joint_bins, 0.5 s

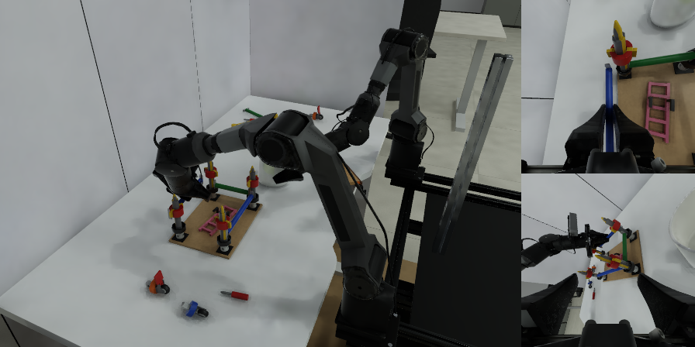R joints 65 104 -43 31 -40 44, 268 69 115, 69 65 -32, 11 -53 -84, 99. L joints -1 116 -86 -38 52 112, 456 196 69, 26 -49 -83, -96 -5 -27, 12. Camera -31 842 643, 34 -77 -55, -91 -41 0

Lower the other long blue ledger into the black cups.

128 128 128 128 128 128 255 128 129 129 127 126 129 0
